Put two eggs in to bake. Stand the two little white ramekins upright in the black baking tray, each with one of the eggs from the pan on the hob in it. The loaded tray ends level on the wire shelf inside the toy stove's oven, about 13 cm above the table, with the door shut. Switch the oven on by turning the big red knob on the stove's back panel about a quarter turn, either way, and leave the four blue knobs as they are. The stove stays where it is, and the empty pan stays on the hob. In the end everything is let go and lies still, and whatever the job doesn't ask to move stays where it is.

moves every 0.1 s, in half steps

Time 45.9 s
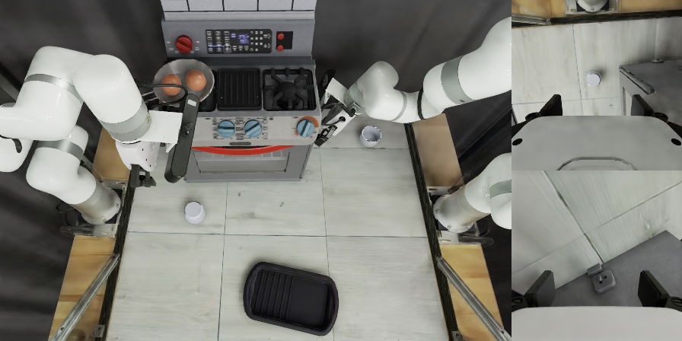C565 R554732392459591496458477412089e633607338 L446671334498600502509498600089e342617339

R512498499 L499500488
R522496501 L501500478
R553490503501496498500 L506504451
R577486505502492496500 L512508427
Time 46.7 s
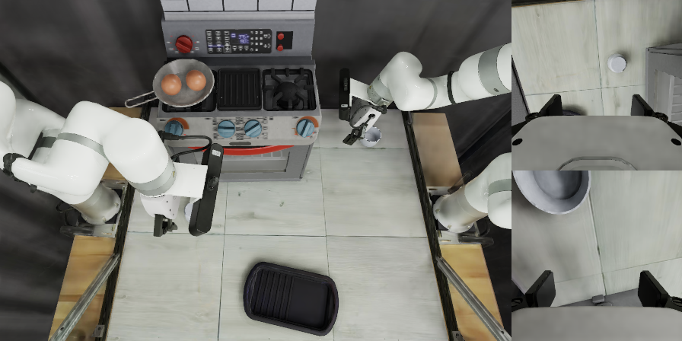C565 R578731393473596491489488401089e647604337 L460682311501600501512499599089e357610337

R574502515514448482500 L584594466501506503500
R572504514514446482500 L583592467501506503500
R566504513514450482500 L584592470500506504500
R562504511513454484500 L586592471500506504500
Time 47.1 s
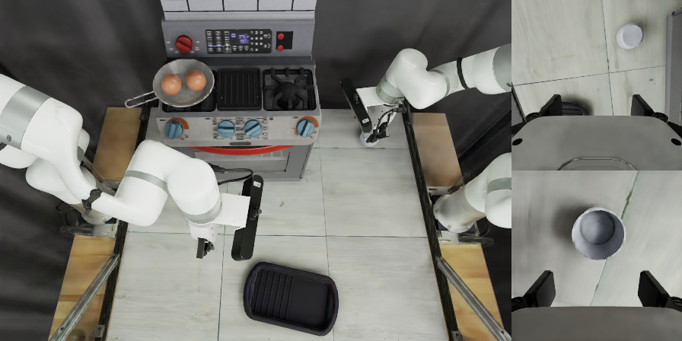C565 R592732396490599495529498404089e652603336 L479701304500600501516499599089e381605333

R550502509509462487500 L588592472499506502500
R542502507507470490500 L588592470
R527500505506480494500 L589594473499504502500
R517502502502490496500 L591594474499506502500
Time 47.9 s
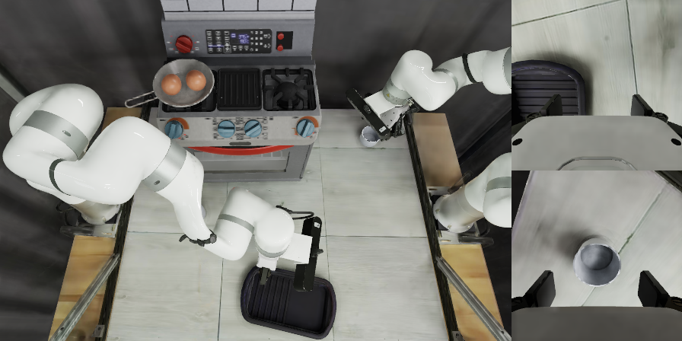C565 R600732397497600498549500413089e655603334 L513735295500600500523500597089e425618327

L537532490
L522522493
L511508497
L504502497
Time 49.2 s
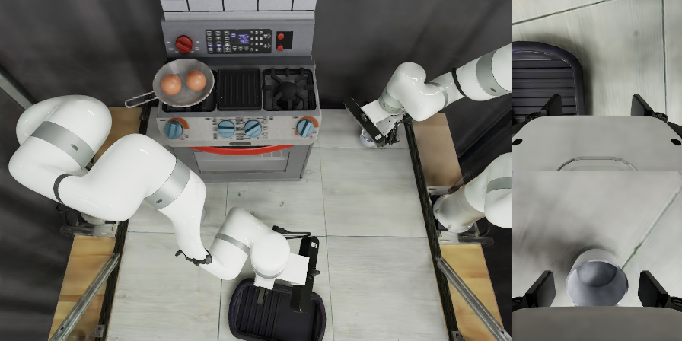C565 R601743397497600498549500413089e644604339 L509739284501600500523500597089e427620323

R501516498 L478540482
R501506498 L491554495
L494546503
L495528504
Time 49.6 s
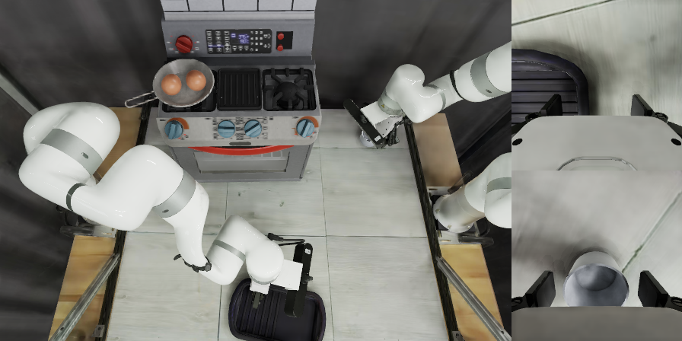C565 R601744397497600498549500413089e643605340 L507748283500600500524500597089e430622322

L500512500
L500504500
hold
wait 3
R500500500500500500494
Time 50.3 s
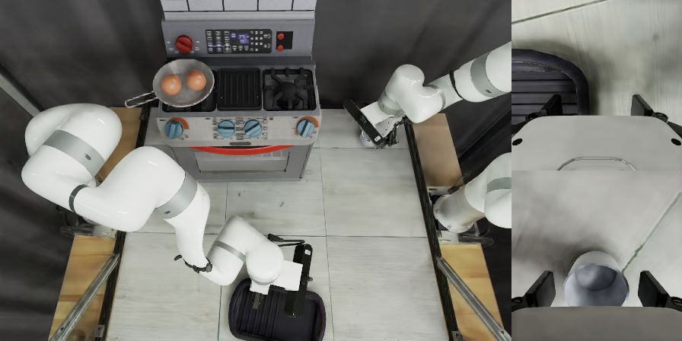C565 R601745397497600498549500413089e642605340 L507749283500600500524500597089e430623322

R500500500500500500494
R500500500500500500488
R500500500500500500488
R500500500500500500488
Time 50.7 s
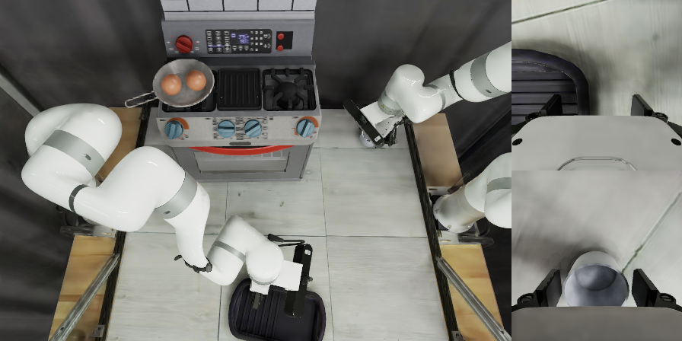C565 R601745397497600498549500413076e642605340 L507749283500600500524500597089e430623322

R500500500500500500488
R500500500500500500488
R500500500500500500488
R500500500500500500488
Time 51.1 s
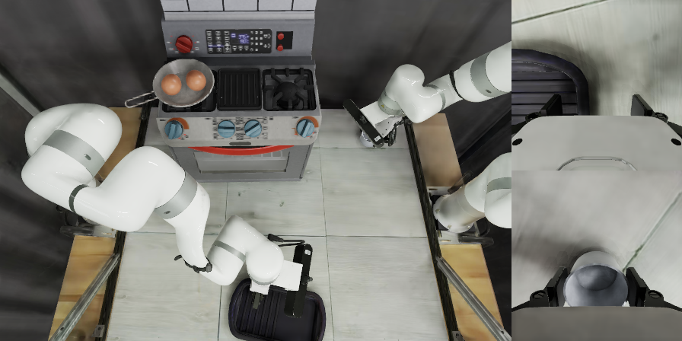C565 R601745397497600498549500413064e642605340 L507749283500600500524500597089e430623322

R500500500500500500489
R500500500500500500494
R500500500500500500494
R500488500500500500494 L489500508
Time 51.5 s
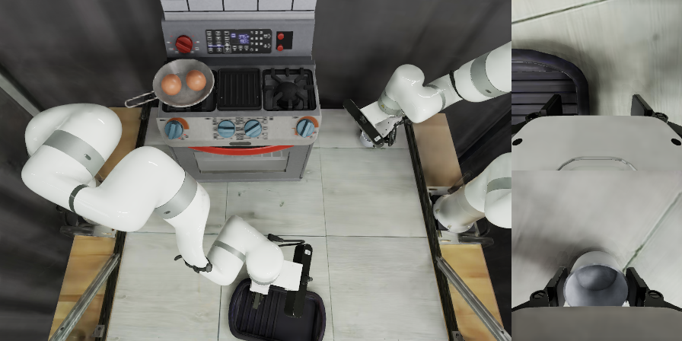C565 R601744397498600498549499413064e644605339 L507749283500600500524500597089e430623322

R500476500500500500504 L480500516
R495450497 L465502536499502502500
R494428494 L454502548
R475436471503498504500 L447502558500504500500
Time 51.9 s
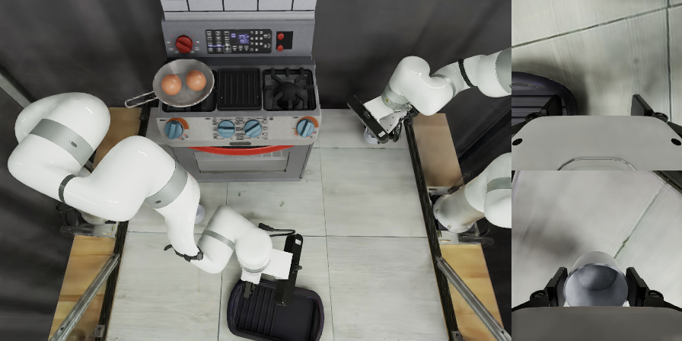C565 R601734395499600498549499413064e654603335 L500749290501600499526500597089e425618325

R461456445503494504500 L442502562502506501500
R450480407501490503500 L439502567501504503500
R441490389501490503500 L440502565499504502500
R441496378500486500500 L440502565502504501500
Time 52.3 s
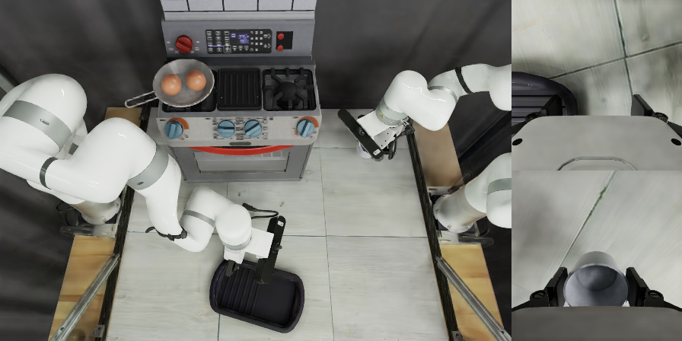C565 R590730376497600498553500415064e662604330 L489749303500600499530500596089e417613330

R442496380500486500500 L442502562502506501500
R441496382500486500500 L457494547
R439496381500486500500 L469484533
R433496383502484501500 L484458514502504501500
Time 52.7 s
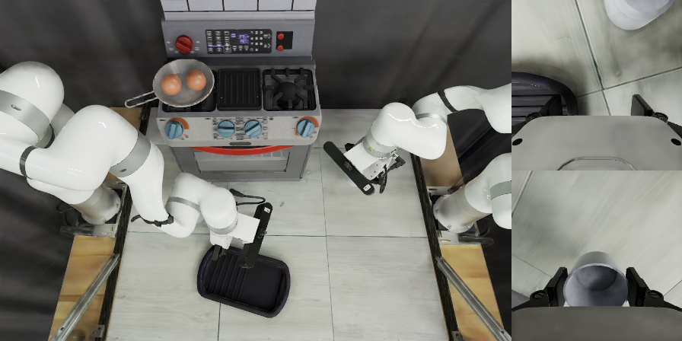C565 R577729351497600498559500419064e660603329 L481746312499600500532500595089e409609332

R430496385502486501500 L490438506
R425498390501486498500 L473446522503514506500
R422500392501486498500 L445466543507526513500
R416500394500486500500 L421480560509532516500
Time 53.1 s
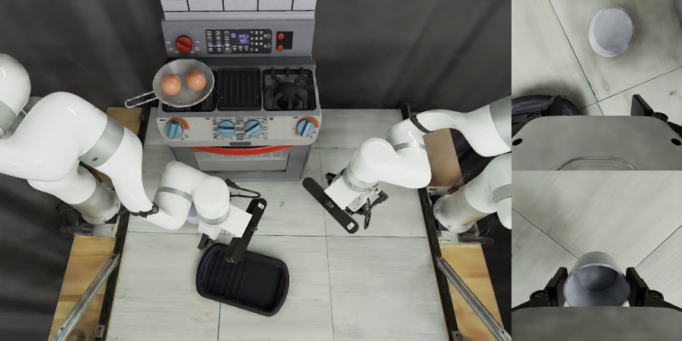C565 R562729329498600498565500424064e648604328 L472737318492600505546499589089e397606333

R412500397500486500500 L412482567511536517500
R405500402500488500500 L423486559510528515500
R403502405499488502500 L441488548508522511500
R397502409499490502500 L460492533504514509500
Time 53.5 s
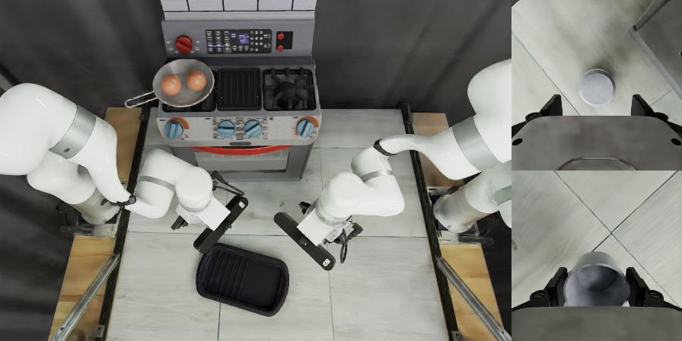C565 R543730309498600498571500430064e631607326 L458734329484598514564500577089e386604333

R395504412500490500500 L474494520502506505500
R390502414499488502500 L488496510
R389502416499488502500 L496500503
R394502423499490502500
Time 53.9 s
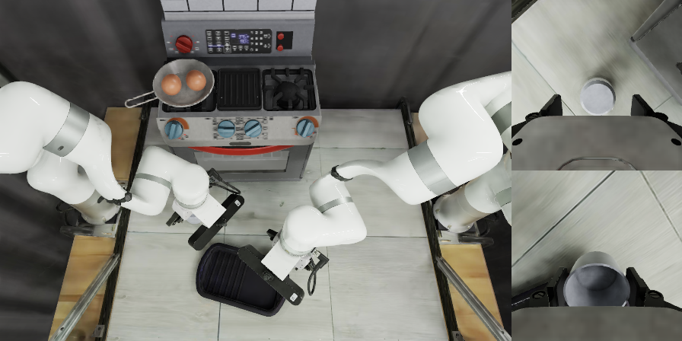C565 R522730292499600498576500436064e613616321 L456733331483597515565500576089e384604333

R400504428499492502500
R418502441499494502500
R433500451
R455498469499496502500
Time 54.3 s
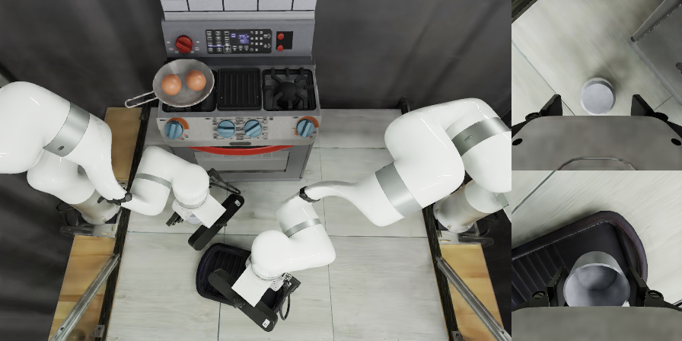C565 R508731281499600498579500439064e602626317 L456733331483597515565500576089e384604333

R471500482
R486500492
R495500497
hold
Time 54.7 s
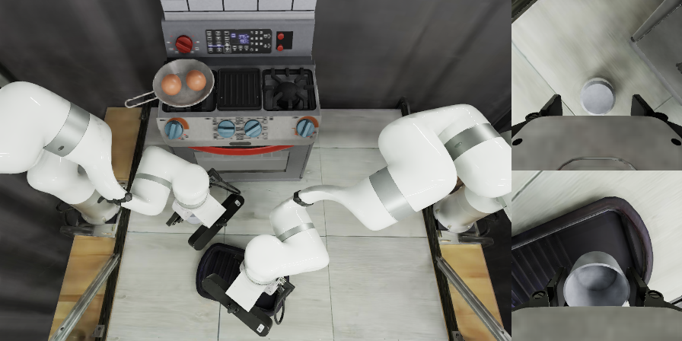C565 R505731279498600497580500440064e600629316 L456733331483597515565500576089e384604333

hold
R499512502 L500512500
R499524502 L500524500
R502548501 L497546501
R501564498 L497562501
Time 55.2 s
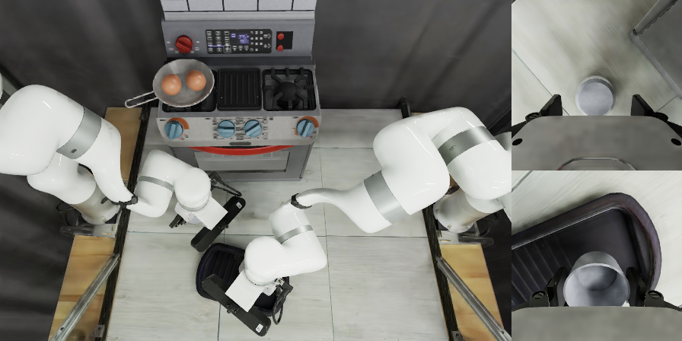C565 R504737279497600497580501440064e598630315 L457740331484598515565500576089e389605333

R504554500 L492552502
R504536502 L493532501
R499514502 L498514499
R502504501 L498504499
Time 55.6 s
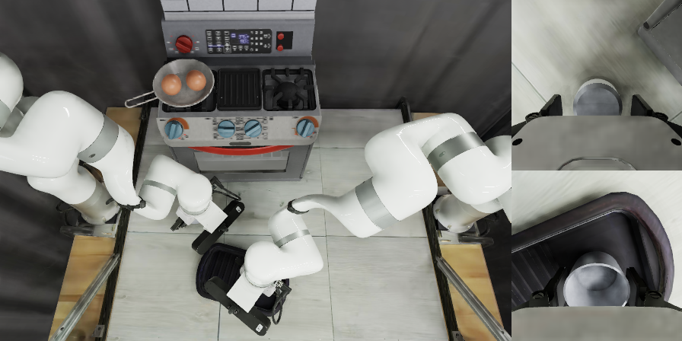C565 R505744280498600497580500440064e596633314 L456746331482597515565500576089e396606334

hold
hold
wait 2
R500500500500500500523 L500500500500500500494
R500500500500500500523 L500500500500500500494
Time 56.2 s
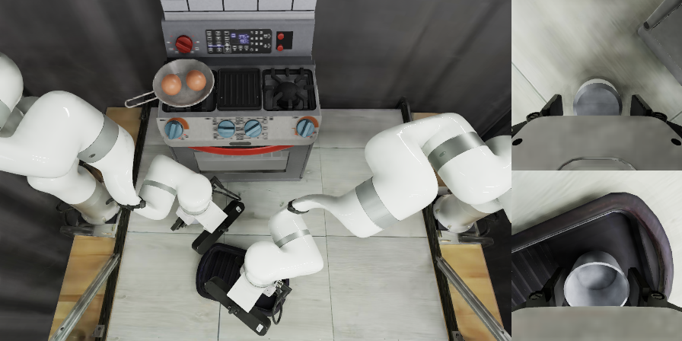C565 R505744280498600497580500440074e596633314 L456746331482597515565500576087e396606334

R500500500500500500518 L500500500500500500488
R500500500500500500506 L500500500500500500488
L500500500500500500488
L500500500500500500488
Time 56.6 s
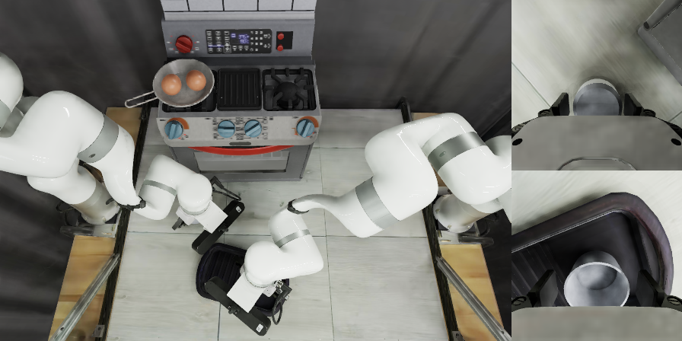C565 R505744280498600497580500440085e596633314 L456746331482597515565500576072e396606334

L500500500500500500488
L500500500500500500488
L500500500500500500488
L500500500500500500490
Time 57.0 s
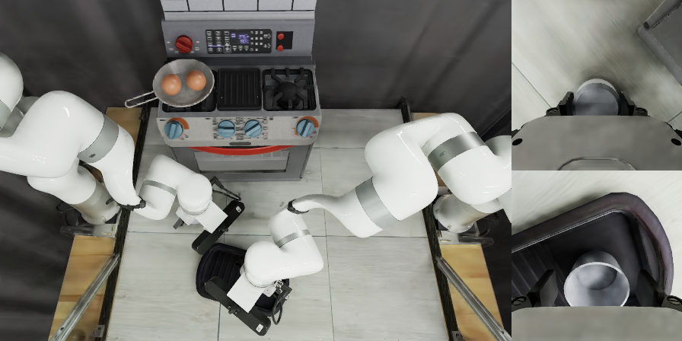C565 R505744280498600497580500440085e596633314 L456746331482597515565500576061e396606334

L500500500500500500492
L500500500500500500494
L500500500500500500494
R500490500 L500500500500500500504
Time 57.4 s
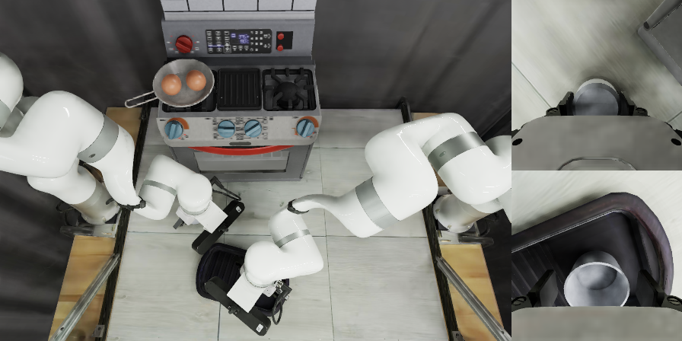C565 R505743280498600498580500440086e596633314 L456746331482597515565500576061e396606334

R500478500
R498450499
R498428499
R500408509490502515500
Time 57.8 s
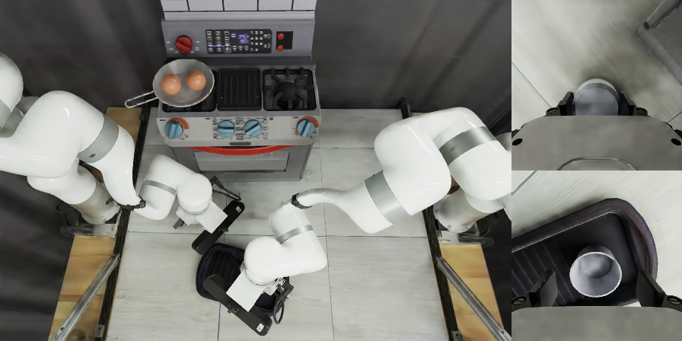C565 R505733279496600496580500440086e601628316 L456746331482597515565500576061e396605334

R505402521481502526500
R522408544476504532500 L500488500
R529418547469504538500 L500476500
R535430548472504535500 L505448498502502496500
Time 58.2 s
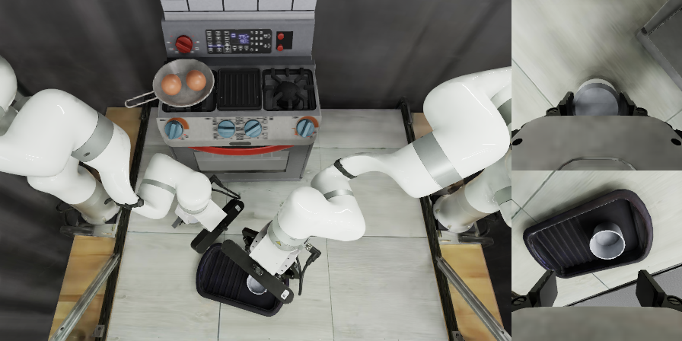C565 R506713287470592476577509437086e618613324 L455742331481597515565501576061e392605333

R535440541477504531500 L510424498503502495500
R528450528479502527500 L533412488515506481500
R522456523481502524500 L551412482527508471500
R518458521484502521500 L562410472537514465500
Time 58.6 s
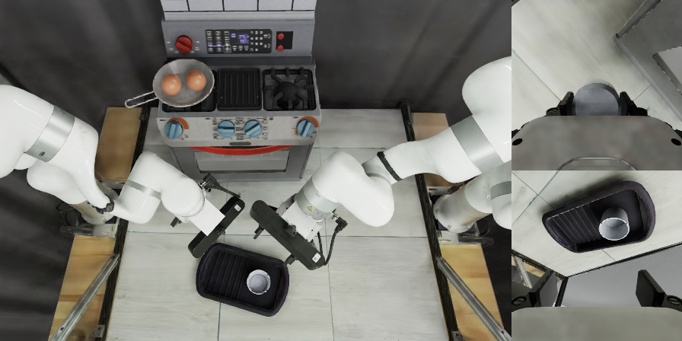C565 R510703293453581464574513434086e631607327 L460728330492596526566485573061e379605333

R514456521484502521500 L573410469543516457500
R511452522483502523500 L574408463544518456500
R511450526483504523500 L573408462543516457500
R511442531479504527500 L573410462543516457500
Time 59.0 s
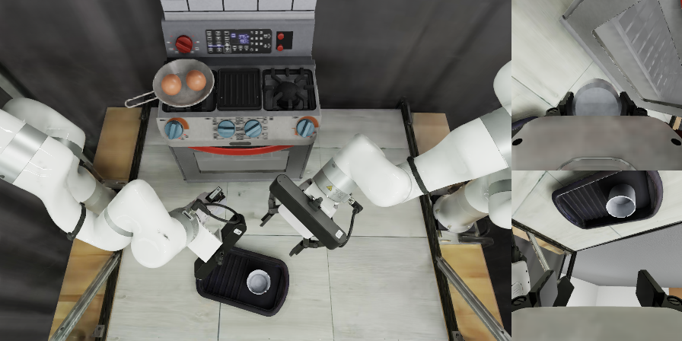C565 R513692297438563453570517431086e642604326 L477706325529575559559437551061e376605329

R512434541476504532500 L572412459544516460500
R513424552474506536500 L570412458544516460500
R515420556470506539500 L571414456542516459500
R517422557470508539500 L568416457544516460500
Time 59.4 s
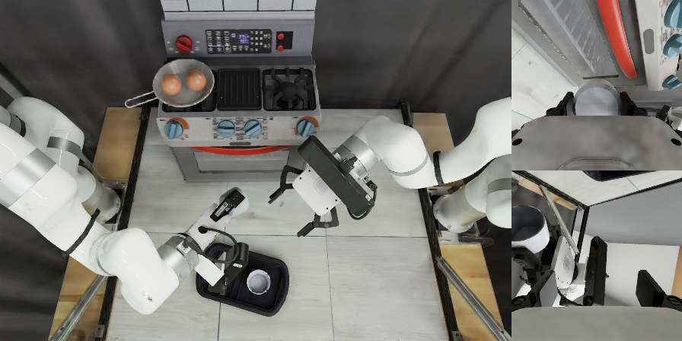C565 R516675305424532444564520425086e652603324 L492685318555537575537409518061e386605327

R517426557471508537500 L568418457544516460500
R516440547475504530500 L563428459539514464500
R511456542481506524500 L557438465535512469500
R508472527487504516500 L548450474528510474500
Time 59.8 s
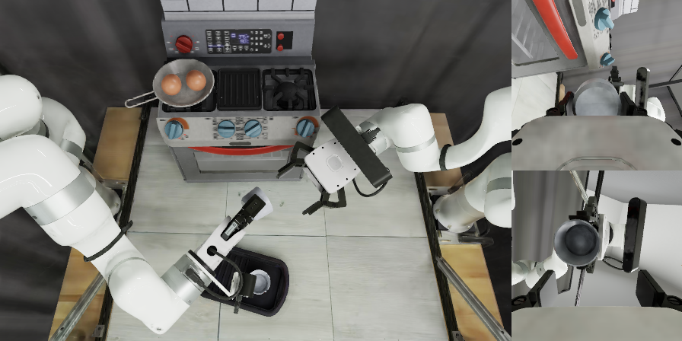C565 R518663312418505443557520420086e657603323 L505668311567497574510401487061e403608326

R505484516494502508500 L537462481523506478500
R502492510 L524474488516504486500
R502498505 L514492494510502494500
L506494497
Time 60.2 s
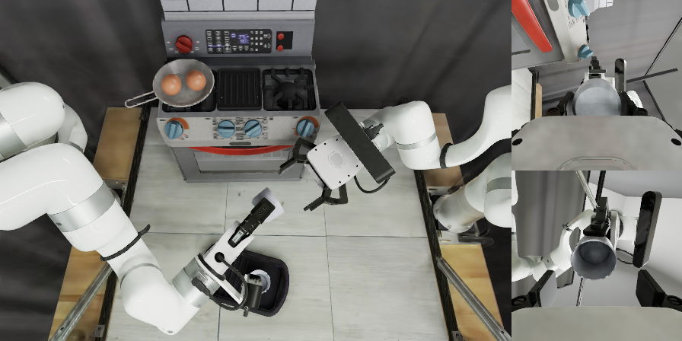C565 R519661314418502443556520420086e657603324 L510663309568482571500403476061e410610325

hold
hold
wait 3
R488502493
R476506485
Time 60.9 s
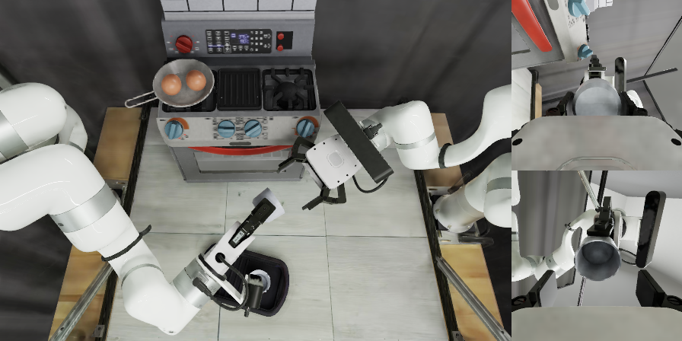C565 R517661314417502444555520419086e656603324 L510663309568482571500403476061e410610324

R458510468
R447512458
R456508463
R470506475
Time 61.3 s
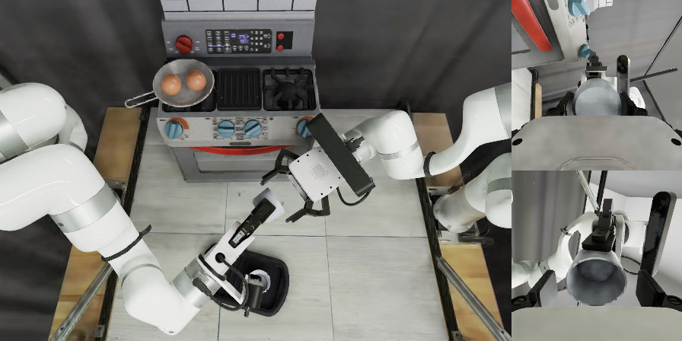C565 R509663308417502444555520419086e648603327 L510663309568482571500403476061e410610324

R486502488
R497502494
hold
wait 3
R499500497500500500494
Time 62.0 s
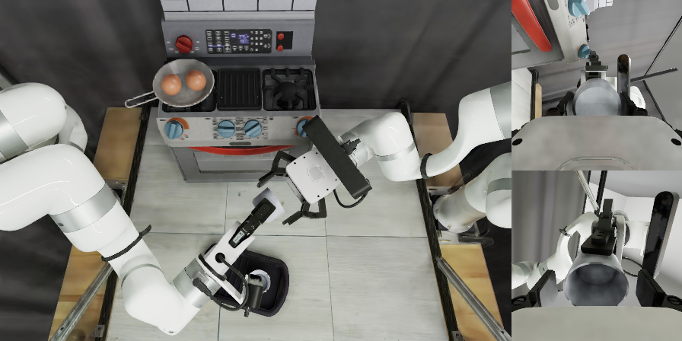C565 R508663307417502444556520419085e647604327 L510663309568482571500403476061e410610324

R499500497500500500494
R501500498500500500488
R500500500500500500488
R500500500500500500488
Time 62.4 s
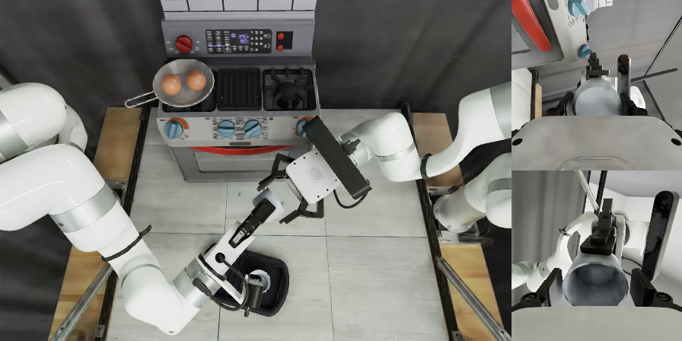C565 R508663307417502444556520419072e647604327 L510663309568482571500403476061e410610324

R500500500500500500488
R500500500500500500488
R500500500500500500488
R500500500500500500489
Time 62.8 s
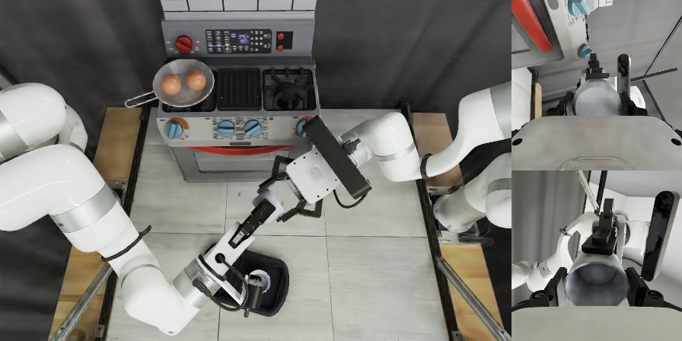C565 R507663307417502444555520419064e647604327 L510663308568482571500403476061e410610324

R500500500500500500494
R500500500500500500494
R500500500500500500494
R500500500500500500504
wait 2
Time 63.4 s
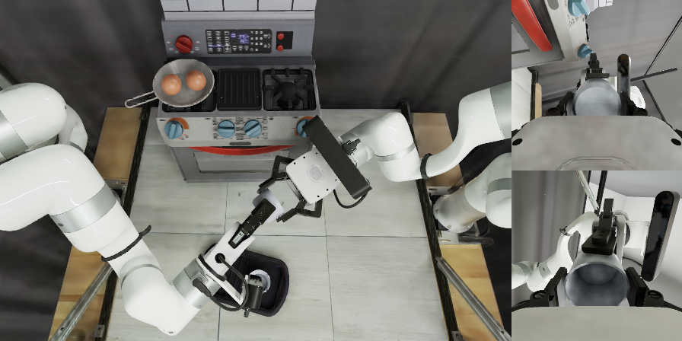C565 R507663307417502444555520419064e647604327 L510663308568482571500403476061e410610324

L500500500500500500523
L500498500500500500523
L500498500500500500517
L500500500500500500505
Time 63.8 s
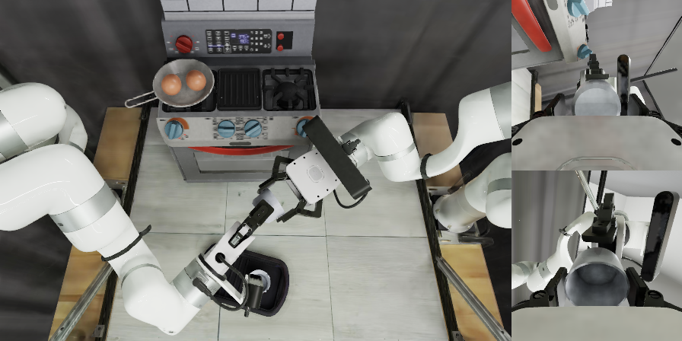C565 R507663307417502444556520419064e647604327 L510663309568482571500403476082e410610324

R511498506 L493502492
R520498513 L484504483
R526510516507498495500 L469508470497500501500
R526524514512496490500 L457508461495500502500
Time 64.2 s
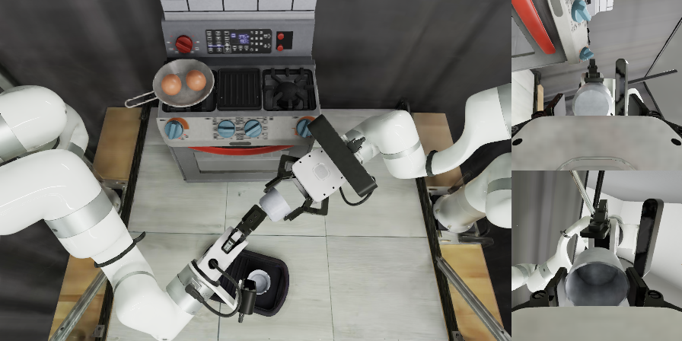C565 R512666308419506442558521421064e649603326 L505664305567483572501403477082e409610324

R506550492523490483500 L465492486484498505500
R486574475532486474500 L472478514476492507500
R473588456538482468500 L473448547464486508500
R472602446542480464500 L472440565453484511500
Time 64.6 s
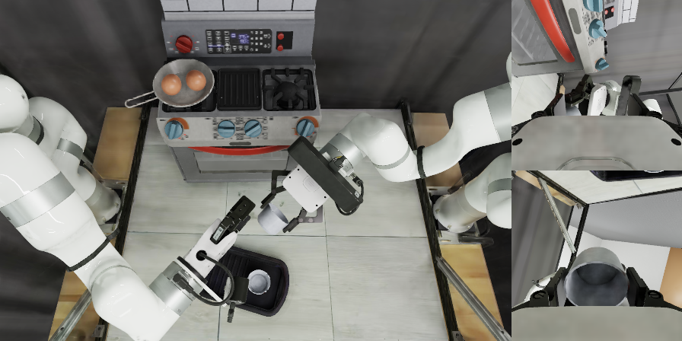C565 R510683304430539440571526434064e642604328 L499661310562508578512401500082e394607325

R470594446539480469500 L468422581449480507500
R471588448537482470500 L466426589445476509500
R471580457531484471500 L463432596444474511500
R469574461530484473500 L463444598444476511500
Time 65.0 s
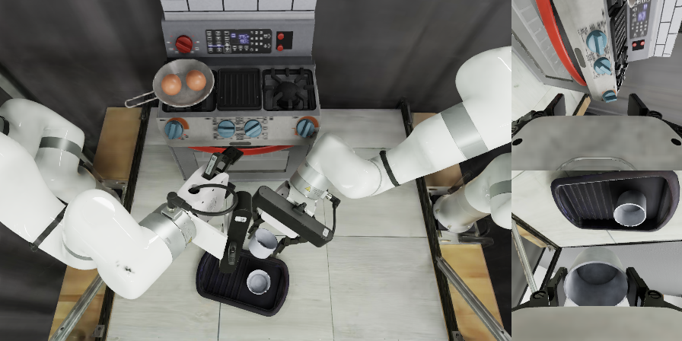C565 R505702295451570448584523451064e626609329 L491650327546547576520412542082e369606328

R466570470529486475500 L461454602444476511500
R464564474528486477500 L460462601443476513500
R457568479532486474500 L459470603442476515500
R448568479534486475500 L459474603442476515500
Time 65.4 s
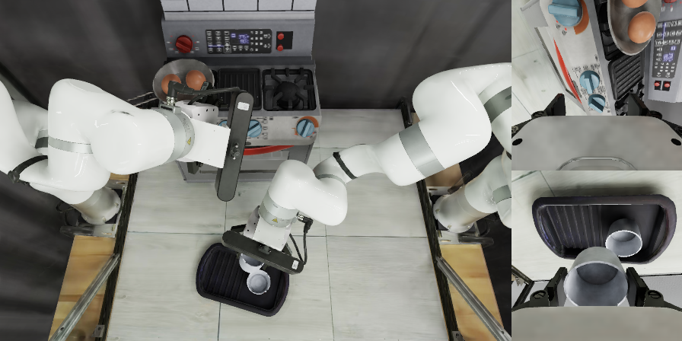C565 R498717289472588462593515466064e611618326 L482645347527580554521440578082e361608332

R440562484531486476500 L458476604443474513500
R437556487531486476500 L457478606445474514500
R432544491528490481500 L461482599450476514500
R436538488525490484500 L466484593452478513500
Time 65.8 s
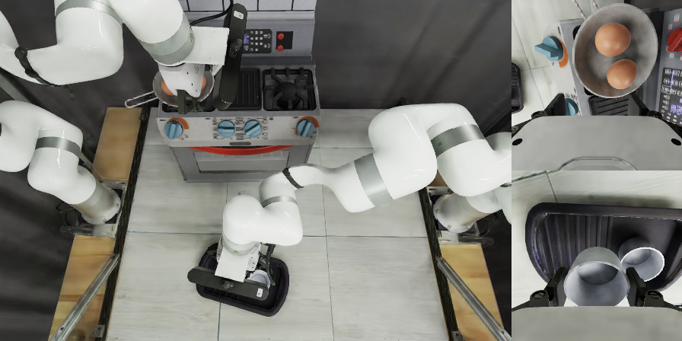C565 R488729286494598482597502478064e594635318 L472642366509597521511478597082e366607335

R447522492516492491500 L474486574460482511500
R460510494509496496500 L479488564468484508500
R480502499 L487492541481490506500
R489498499 L493496530489494503500
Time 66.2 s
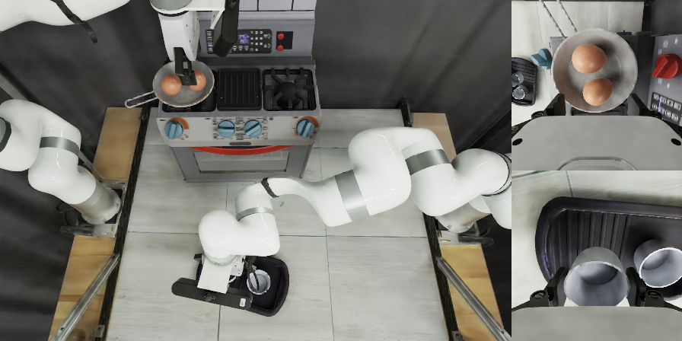C565 R483731285498599488598499480064e587648314 L468640377502600501503499600082e374605338

L499498511
L499498506
hold
hold
